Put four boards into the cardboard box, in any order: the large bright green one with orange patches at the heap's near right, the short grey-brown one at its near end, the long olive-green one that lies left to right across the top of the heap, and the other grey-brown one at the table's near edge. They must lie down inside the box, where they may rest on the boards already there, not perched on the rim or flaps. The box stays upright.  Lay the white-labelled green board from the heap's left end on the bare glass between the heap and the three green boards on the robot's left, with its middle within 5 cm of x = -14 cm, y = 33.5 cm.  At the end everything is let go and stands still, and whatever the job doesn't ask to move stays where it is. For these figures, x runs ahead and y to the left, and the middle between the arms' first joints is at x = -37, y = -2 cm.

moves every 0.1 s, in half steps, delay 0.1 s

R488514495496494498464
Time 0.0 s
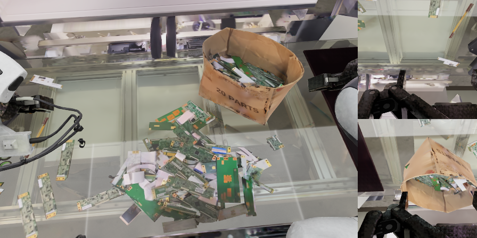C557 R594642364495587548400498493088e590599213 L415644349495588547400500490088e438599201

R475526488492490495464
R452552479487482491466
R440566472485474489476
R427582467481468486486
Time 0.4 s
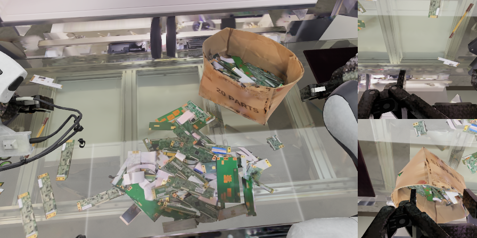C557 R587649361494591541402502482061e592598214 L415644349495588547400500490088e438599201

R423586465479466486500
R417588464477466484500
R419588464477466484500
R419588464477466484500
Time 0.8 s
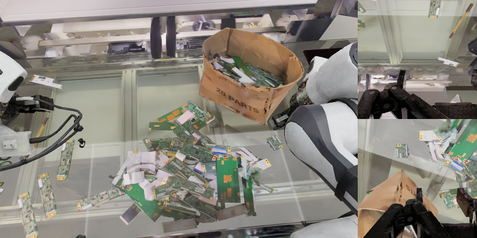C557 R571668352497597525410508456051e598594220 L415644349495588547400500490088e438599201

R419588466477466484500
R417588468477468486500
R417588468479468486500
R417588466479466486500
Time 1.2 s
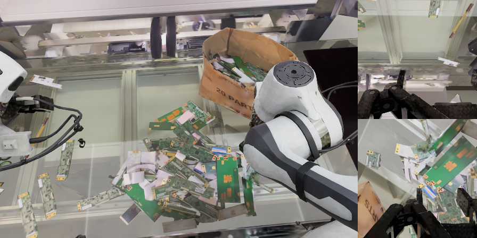C557 R554687344504600508426509434051e599582237 L415644349495588547400500490088e438599201

R417588464477466484500
R419588466475464484500
R421590468475462484500
R439592468479466486500
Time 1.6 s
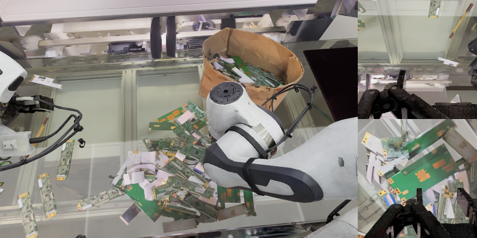C557 R538706336516598493448503415051e588573263 L415644349495588547400500490088e438599201

R455592466481472486500
R478574474487480491500
R488556483491484493500
R496524496496492496500
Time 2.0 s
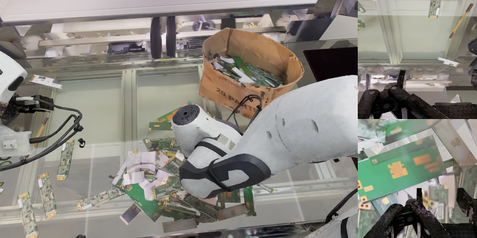C557 R530723329527595485465495407051e574573285 L415644349495588547400500490088e438599201

R496504498
R498496502
hold
hold
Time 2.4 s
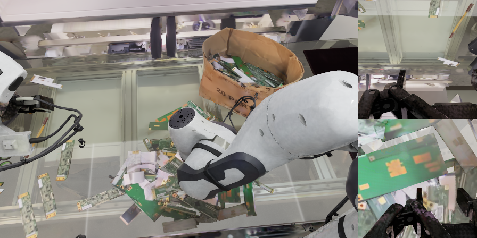C557 R530725329529595484467495406051e572574288 L415644349495588547400500490088e438599201

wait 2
R500504498
R502510496
R502512496
R500516496502500502500
R500514498
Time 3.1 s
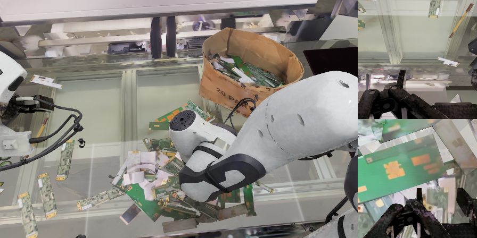C557 R530727328529595485467495406051e572574289 L415644349495588547400500490088e438599201

R502512496
R502512498
R502514498
R502514498
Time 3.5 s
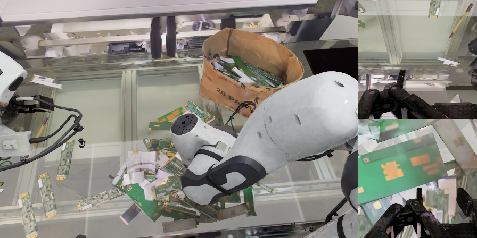C557 R530729327528595485467495406051e571575290 L415644349495588547400500490088e438599201

R504514498
R504514500
R504514500
R502510502
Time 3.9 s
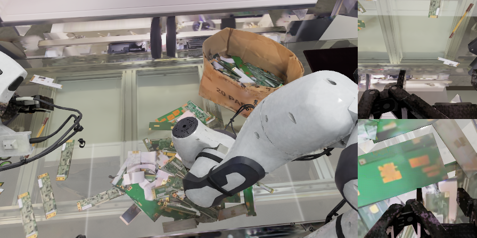C557 R531731326528595485467495406051e570575291 L415644349495588547400500490088e438599201

R502506502
R502504502
R502506502
R502506502
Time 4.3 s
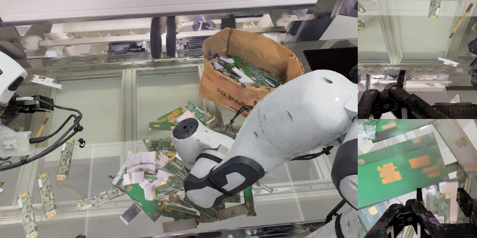C557 R531732326528595485467495406051e570576292 L415644349495588547400500490088e438599201

R502506502
R502506500
R502506500
R502506502
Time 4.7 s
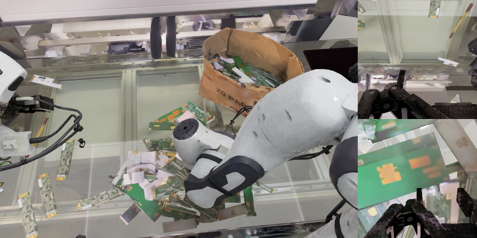C557 R531733326528595485467495406051e569576293 L415644349495588547400500490088e438599201

R502504502
hold
hold
R500502502500498500460
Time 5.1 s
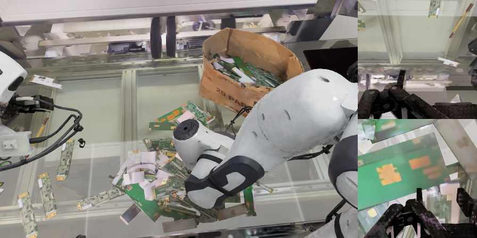C557 R532733326528595485467495406051e569576293 L415644349495588547400500490088e438599201

R500502502500498500460
R500502500500500500460
R500500500500500500461
R500500500500500500462
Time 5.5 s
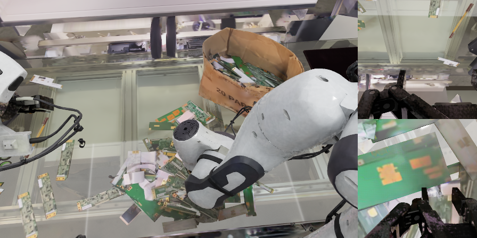C557 R532733326528595486467495406038e569576294 L415644349495588547400500490088e438599201

R500500500500500500462
R500500500500500500462
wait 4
R500494500
R500488500
R500484500
R500482498
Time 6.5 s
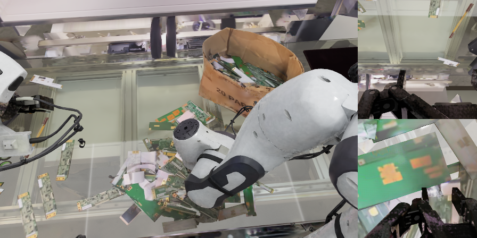C557 R532732327528595486467495406038e570576292 L415644349495588547400500490088e438599201

R500484496
R500484496
R502482498
R500482496
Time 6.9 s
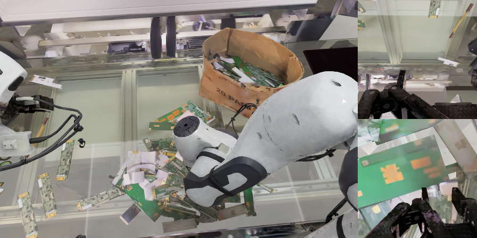C557 R532729327528595486467495406038e571575289 L415644349495588547400500490088e438599201

R500482496
R500486496
R500492496
R500496496
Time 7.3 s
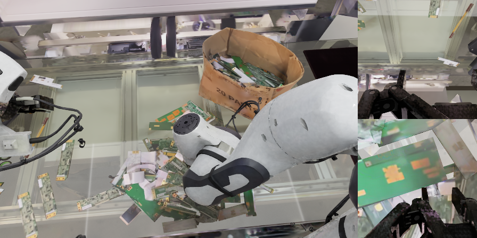C557 R532727327528595486467495406038e572574287 L415644349495588547400500490088e438599201

R500498496
hold
hold
hold
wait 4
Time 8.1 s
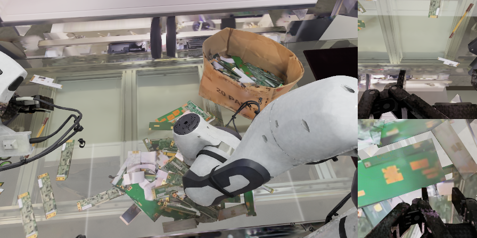C557 R532726326528595486467495406038e573574286 L415644349495588547400500490088e438599201

R503476510
R506454523498502502490
R517424554496504504490
R525416573494504503490
R533420598494504503490
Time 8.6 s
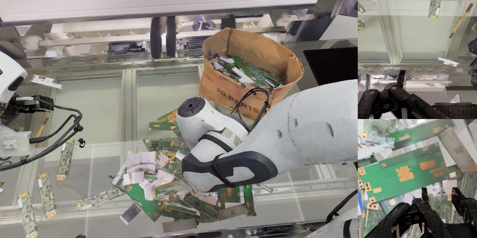C557 R535713336526595483465493406038e578572281 L415644349495588547400500490088e438599201

R532428605496504504490
R536434614496504502490
R538434612494504501490
R536432614494504501490
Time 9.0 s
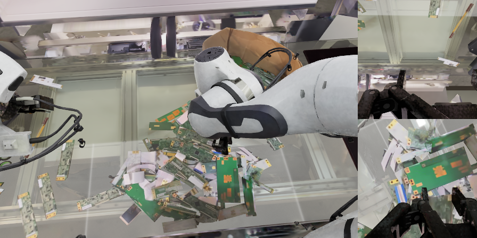C557 R541700355523595480463489408038e580572283 L415644349495588547400500490088e438599201

R538430614494504503490
R540436614496504502490
R541442616494506501490
R547454621494506501490
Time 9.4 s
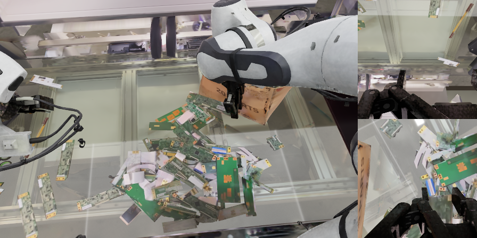C557 R549686379519595476460485409038e580574293 L415644349495588547400500490088e438599201

R551460623494504503490
R557474624496504504490
R561482622494506501490
R565492623494506501490
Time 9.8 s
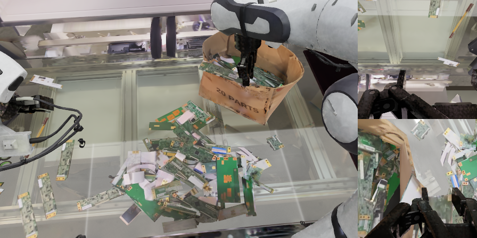C557 R561678407515595472457481412038e579583313 L415644349495588547400500490088e438599201

R567498625494504503490
R563518618494504503490
R562536612494506503490
R541584578
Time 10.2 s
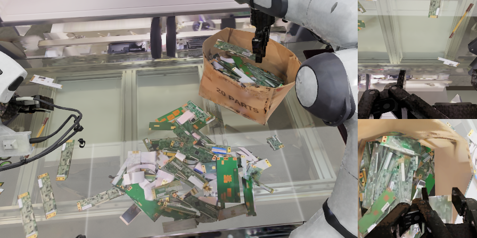C557 R573680428512594468455477414038e580595331 L415644349495588547400500490088e438599201

R524616546
R507630515
R505624507
R506596503
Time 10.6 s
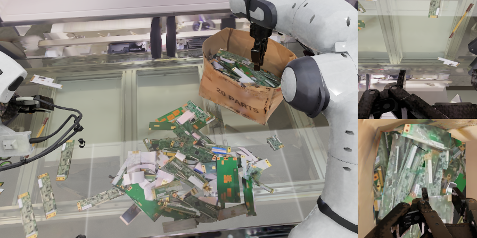C557 R577704436511594467454475415038e581609343 L415644349495588547400500490088e438599201

R506574503
R506544505
R506534503
R506518503
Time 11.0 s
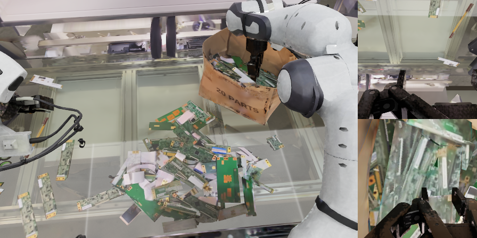C557 R577717436511594467454475415038e580614345 L415644349495588547400500490088e438599201

R506508503
R506502503500500498516
R506502503500500498516
R506502501500500498516
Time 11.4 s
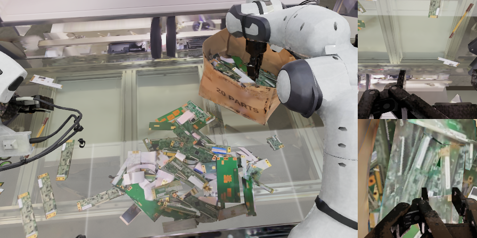C557 R577719436511594467454475415041e580614346 L415644349495588547400500490088e438599201

R506502501500500498510
R504504500
R502502500
R502502502
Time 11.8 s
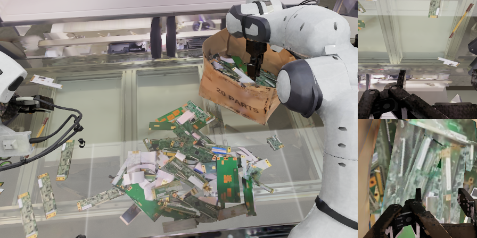C557 R578719436512594467454476415054e580614346 L415644349495588547400500490088e438599201

hold
hold
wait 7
R500478500
R500456500
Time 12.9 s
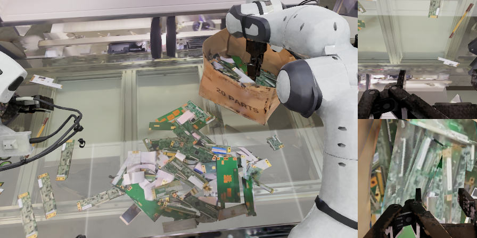C557 R578719436512594467454476415054e581614345 L415644349495588547400500490088e438599201

R500410498500500502492
R500384496500500502492
R498370496500500502494
R496370496
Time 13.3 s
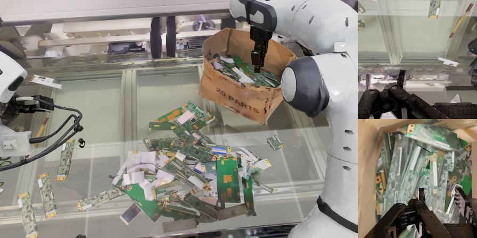C557 R578697436512594468454476415046e581607341 L415644349495588547400500490088e438599201

R481388464502496498500
R468404431502492496500
R454448393505484492500
R449480383507480491500
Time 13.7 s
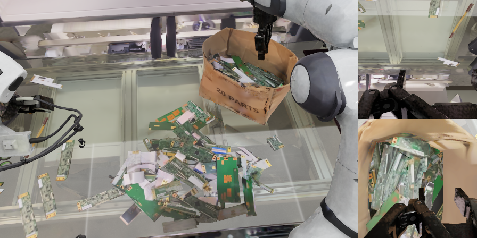C557 R574679427515594469458477412046e580596332 L415644349495588547400500490088e438599201

R451508377509480491500
R451508379509482493500
R455508379509482493500
R457514379509482493500
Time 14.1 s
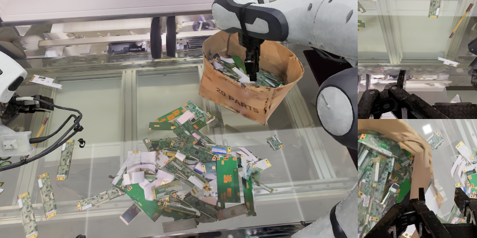C557 R563678403524594476470484406046e579580309 L415644349495588547400500490088e438599201

R457528379509482491500
R461532382509482491500
R465540384509482493500
R466544386509482493500
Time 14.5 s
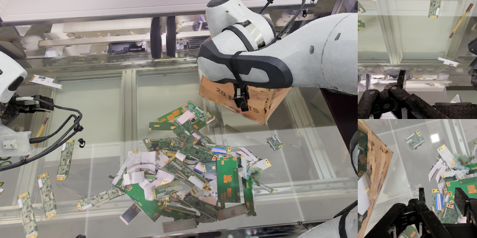C557 R554684378533593485482490402046e580573290 L415644349495588547400500490088e438599201

R468548387509482493500
R466552388509482493500
R468552389509482493500
R470552389509482493500
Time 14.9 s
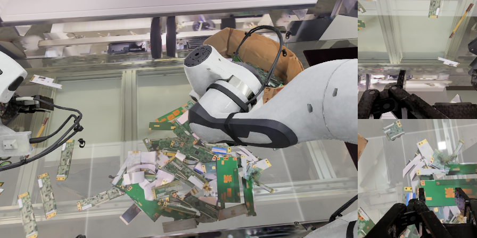C557 R546695354540592494496496400046e582572276 L415644349495588547400500490088e438599201

R466550388509482493500
R466550388507482493500
R468552389507482493500
R470556391509482491500
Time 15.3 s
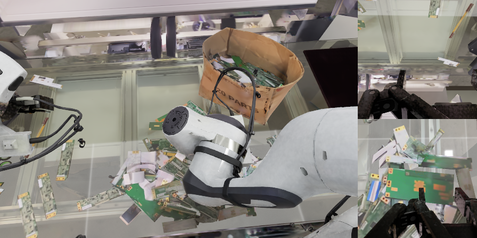C557 R539706331546589505510501401046e581572269 L415644349495588547400500490088e438599201

R489568407509484493500
R503578424507484493500
R520570462504488496500
R520556480504492496500
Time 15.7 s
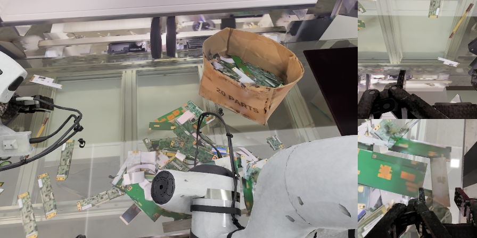C557 R538720313549586515523504403046e577572270 L415644349495588547400500490088e438599201

R512524499
R504506500
R500496502
R504496500
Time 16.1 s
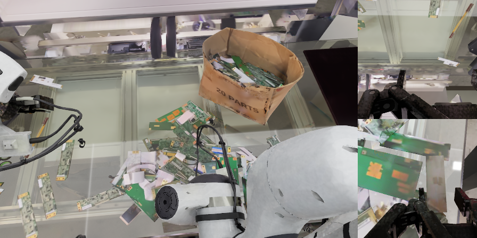C557 R540725311550585518525505403046e573573275 L415644349495588547400500490088e438599201

hold
hold
hold
hold
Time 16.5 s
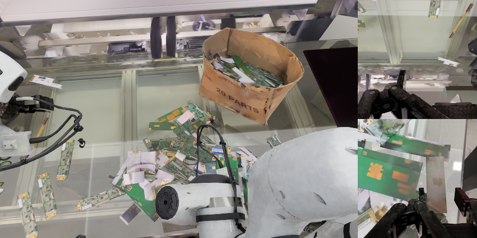C557 R540725311550585518525506403046e573573275 L415644349495588547400500490088e438599201

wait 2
R504504502
R506510503
R506512503
R504516502
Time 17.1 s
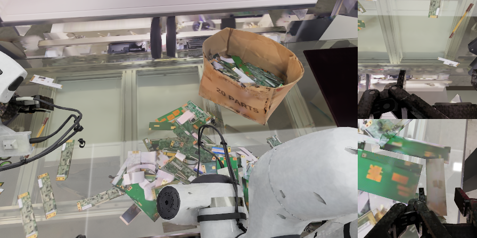C557 R541726311550585518525505403046e573573275 L415644349495588547400500490088e438599201

R506514505
R506514505
R506514503
R506514503
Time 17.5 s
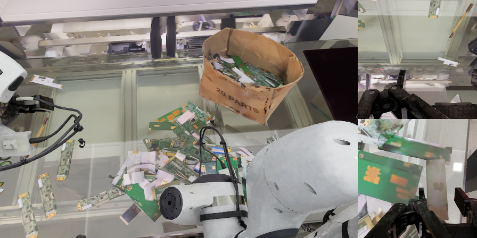C557 R542728312550585518525505403046e571573278 L415644349495588547400500490088e438599201

R506514503
R504514504
R504514504
R504512502
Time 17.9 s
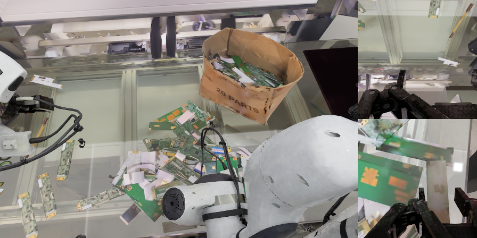C557 R544730312550585518525506403046e570574280 L415644349495588547400500490088e438599201

R504510502
R504510502
R502510502
R502508502
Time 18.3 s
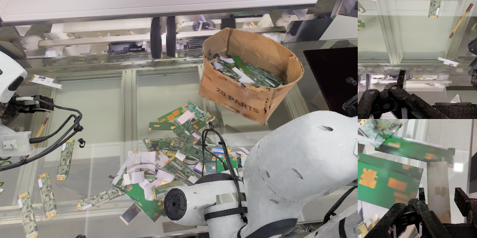C557 R545732313550585518525506403046e569574282 L415644349495588547400500490088e438599201

R500506502
R500504502
R500506500
R502506502
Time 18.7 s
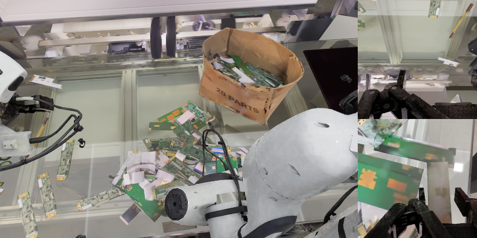C557 R545732313550585518525506403046e569574283 L415644349495588547400500490088e438599201

R502508502
R502508502
R500508500
R500506500
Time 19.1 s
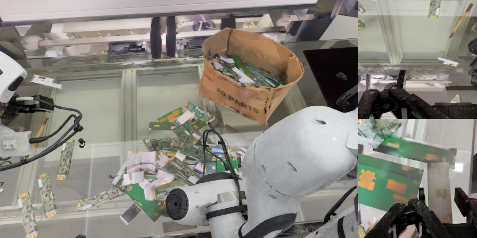C557 R545733313550585518525506403046e568574284 L415644349495588547400500490088e438599201

R500506502
R502506502
R502506502
R502506500
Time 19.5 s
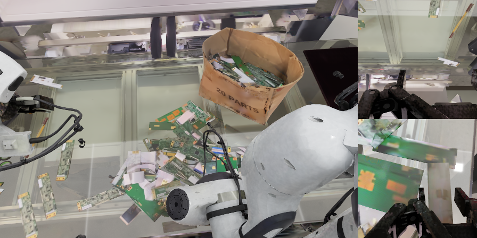C557 R546734313550585518525506403046e568575285 L415644349495588547400500490088e438599201

R500508500
R502508500
R500506502
R500504502
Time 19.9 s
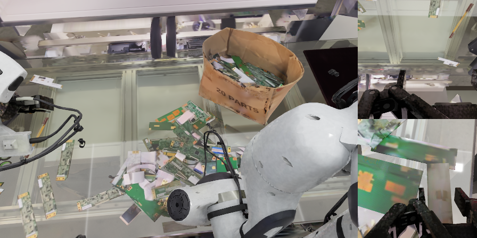C557 R546735313550585518525506403046e568575286 L415644349495588547400500490088e438599201

hold
hold
R498502500498498500460
R498502500498498500460
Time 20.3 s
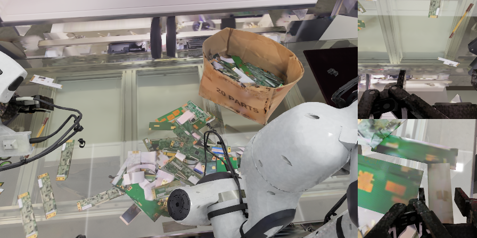C557 R546735313550585518526505403045e567575286 L415644349495588547400500490088e438599201

R498500502500500500460
R500500500500500500467
R500500500500500500469
R500500500500500500469
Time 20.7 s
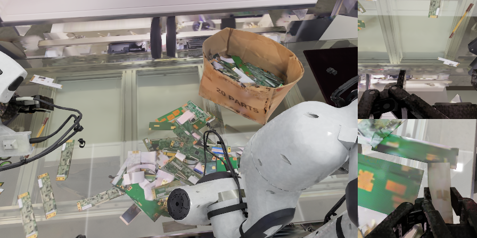C557 R546735313550585518526505403032e568575286 L415644349495588547400500490088e438599201

R500500500500500500469
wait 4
R500494500
R500488500
R500484500
R502484498
R502484498
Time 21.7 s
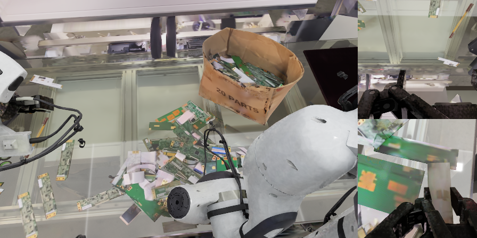C557 R546733314550585518526505404031e569574284 L415644349495588547400500490088e438599201

R502484500
R502482500
R502482498
R502482498
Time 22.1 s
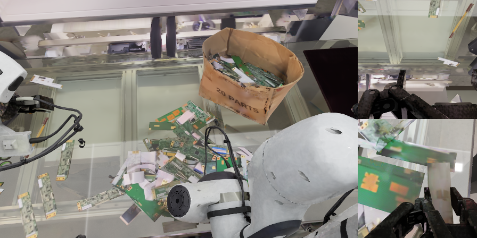C557 R546730314550585518526505403031e571573280 L415644349495588547400500490088e438599201

R500484498
R502492498
hold
hold
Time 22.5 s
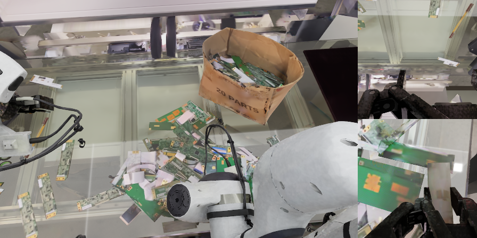C557 R546728313550585518526505404031e574573275 L415644349495588547400500490088e438599201

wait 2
R503476512500504500490
R504454522500506500490
R509426553500512500490
R513418572500516500490
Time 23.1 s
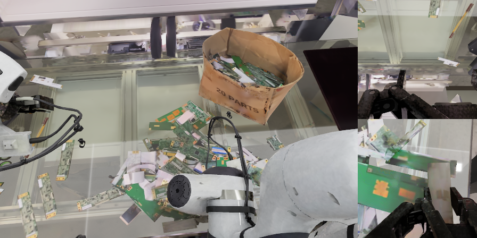C557 R547722317550585516522506403031e577572271 L415644349495588547400500490088e438599201

R517422598498518500490
R518430610498518500490
R519434616500518498490
R519432616500518498490
